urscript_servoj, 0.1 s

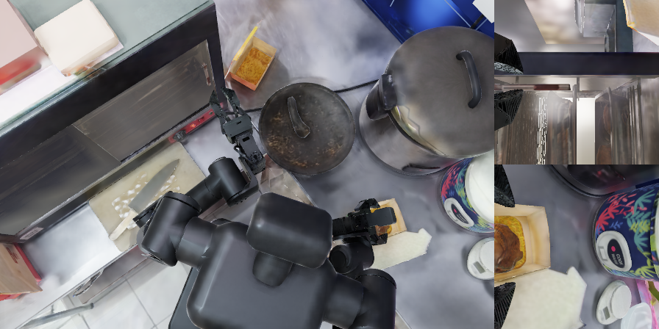R joints 29 -14 13 -136 -50 16 -88, 283 -320 150, 37 -61 -70, -85 -53 1, 83. L joints 4 21 -25 -135 -159 -27 -86, 432 306 351, 68 73 -8, -74 68 0, 19. Camera 7 49 1428, 22 9 -97, 36 -93 0
servoj([0.4990, -0.2357, 0.2269, -2.3801, -0.8650, 0.2844, -1.5427]) # right
rq_move(31) # right
servoj([0.0781, 0.3620, -0.4363, -2.3618, -2.7728, -0.4744, -1.5036]) # left
rq_move(202) # left

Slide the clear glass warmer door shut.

halt
